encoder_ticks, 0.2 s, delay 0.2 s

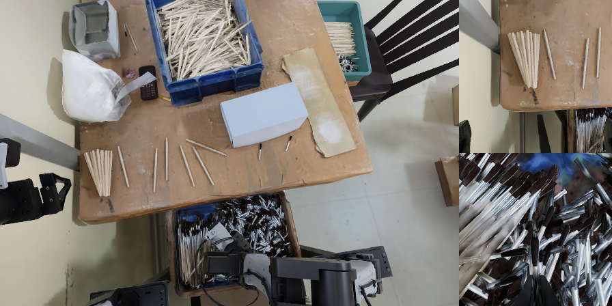R joints 79 128 50 5 17 40, 116 33 -130, 34 22 -91, 59 -81 2, 4. L joints 14 78 98 -84 6 12, 276 359 294, 45 -1 -89, 0 -100 1, 98. Camera 150 12 760, 29 -4 -96, -15 -99 0
2948,3500,2611,2108,2240,2505,4,2205,2935,3162,1091,2121,2183,98

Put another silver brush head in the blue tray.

2959,3536,2636,2140,2260,2517,0,2205,2935,3162,1091,2121,2183,98
